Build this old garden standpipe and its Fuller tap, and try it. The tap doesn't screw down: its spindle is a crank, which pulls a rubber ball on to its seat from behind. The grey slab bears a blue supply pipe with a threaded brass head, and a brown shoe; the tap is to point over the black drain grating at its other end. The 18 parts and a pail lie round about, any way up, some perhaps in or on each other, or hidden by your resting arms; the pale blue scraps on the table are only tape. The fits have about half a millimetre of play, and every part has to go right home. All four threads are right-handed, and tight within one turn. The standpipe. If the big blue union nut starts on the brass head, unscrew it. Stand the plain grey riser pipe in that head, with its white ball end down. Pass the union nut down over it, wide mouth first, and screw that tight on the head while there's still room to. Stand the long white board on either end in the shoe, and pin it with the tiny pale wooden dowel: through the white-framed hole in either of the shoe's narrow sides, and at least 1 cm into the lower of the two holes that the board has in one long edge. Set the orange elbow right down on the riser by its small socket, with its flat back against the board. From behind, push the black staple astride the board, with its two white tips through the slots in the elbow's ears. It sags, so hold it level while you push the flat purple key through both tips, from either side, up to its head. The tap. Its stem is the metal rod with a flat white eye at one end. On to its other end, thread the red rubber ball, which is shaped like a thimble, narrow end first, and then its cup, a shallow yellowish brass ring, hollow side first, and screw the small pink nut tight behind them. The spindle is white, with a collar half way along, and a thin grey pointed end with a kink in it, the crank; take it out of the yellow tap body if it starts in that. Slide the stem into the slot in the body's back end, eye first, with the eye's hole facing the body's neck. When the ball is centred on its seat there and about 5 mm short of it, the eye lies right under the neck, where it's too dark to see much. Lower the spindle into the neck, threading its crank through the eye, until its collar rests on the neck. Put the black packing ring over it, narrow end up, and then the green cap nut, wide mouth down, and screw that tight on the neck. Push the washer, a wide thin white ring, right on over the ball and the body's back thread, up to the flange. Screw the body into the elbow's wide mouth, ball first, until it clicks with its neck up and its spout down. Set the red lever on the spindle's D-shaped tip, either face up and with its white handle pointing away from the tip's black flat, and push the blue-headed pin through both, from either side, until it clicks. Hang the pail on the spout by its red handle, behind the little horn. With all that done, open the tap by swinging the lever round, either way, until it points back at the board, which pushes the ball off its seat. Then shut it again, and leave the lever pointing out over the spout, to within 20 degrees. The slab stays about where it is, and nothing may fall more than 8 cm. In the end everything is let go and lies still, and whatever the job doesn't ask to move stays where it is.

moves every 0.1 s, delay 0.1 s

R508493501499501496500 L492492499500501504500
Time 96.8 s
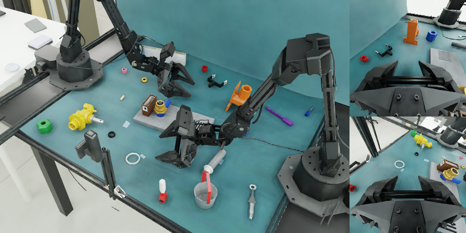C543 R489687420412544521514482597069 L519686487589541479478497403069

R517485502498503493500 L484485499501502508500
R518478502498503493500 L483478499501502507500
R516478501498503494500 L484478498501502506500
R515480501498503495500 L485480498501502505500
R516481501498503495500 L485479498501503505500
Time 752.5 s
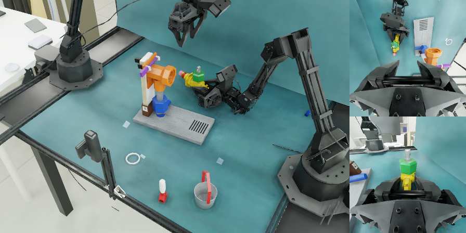C543 R524689499431511572572502569040 L512632478498600500445499416059

L482473472499494496500
L482475473499496497500
L480478470499496497500
L479482469499495497500
L478484467499494497500
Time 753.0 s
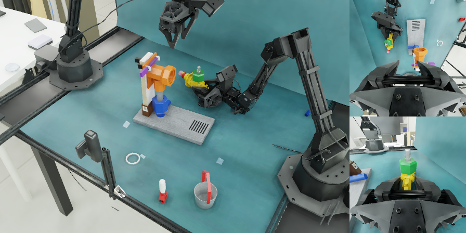C543 R524689499431511572572502569040 L505628466498600500452499412059

L484485476498496496500
L483486477498496496500
L482487474499494497500
L478489469499494498500
L482490475499497498500
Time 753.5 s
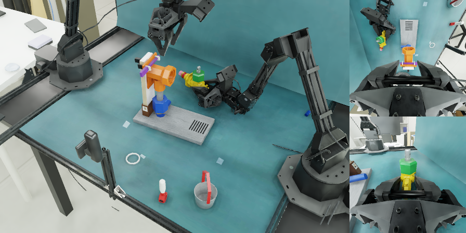C543 R524689499431511572572502569040 L498626455499600500457500410059

L484495475499496498500
L484499473499494498500
L481501467499494498500
L486500474499497498500
L487506475500496499500
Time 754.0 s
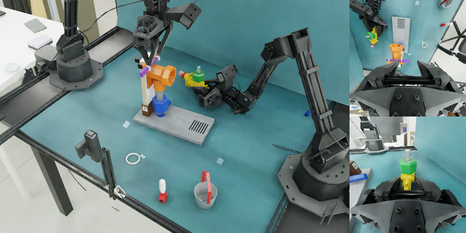C543 R524689499431511572572502569040 L489626443500600499462499407059

L487511475500494499500
L488510478500495499500
L489511481500497499500
L491513485500496500500
L492522483500495500500
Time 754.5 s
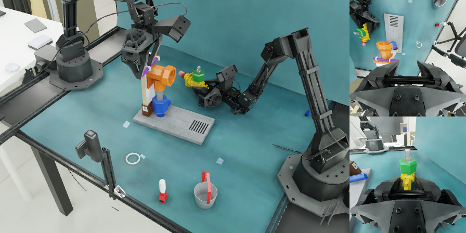C543 R524689499431511572572502569040 L482630433501600499467499406059

L489529480500494500500
L491523484500496500500
L491526486501496500500
L492532487501495500500
L492538486501494500500
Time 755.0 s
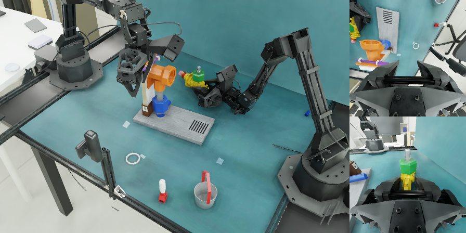C543 R524689499431511572572502569040 L479642426500600499474499404059

L494526490500496500500
L494527491500496500500
L494531490500495500500
L495529491500495500500
L495524492500496500500
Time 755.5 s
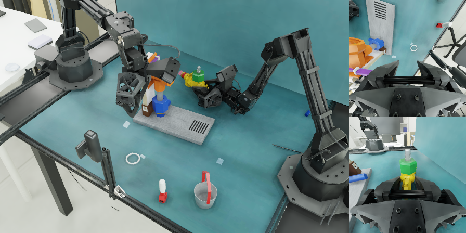C543 R524689499431511572572502569040 L476653422500600499479499402059

L496521493500496500500
L496523493500496500500
L495525493501496500500
L494527492501495500500
L494528491500495500500
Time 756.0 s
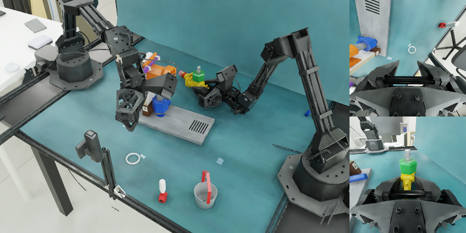C543 R524689499431511572572502569040 L474664419500600499484499401059

L494531491500496500500
L495530491500496500500
L495527492500495500500
L496520494500496500500
L497516496
